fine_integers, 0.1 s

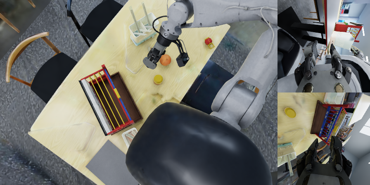R 316 -249 299, -1 67 -74, -2 74 67, 40. L -1 195 3, 91 -26 -33, 32 -9 94, 38. Camera 196 -3 1179, 10 -13 -99, -80 -60 0
31621,-24890,29945,404,-29261,-11275,4003,-97,19454,288,16055,12063,8545,3805

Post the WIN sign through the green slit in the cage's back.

31623,-24891,29944,396,-29276,-11263,3971,-64,19487,281,16051,12072,8547,3838
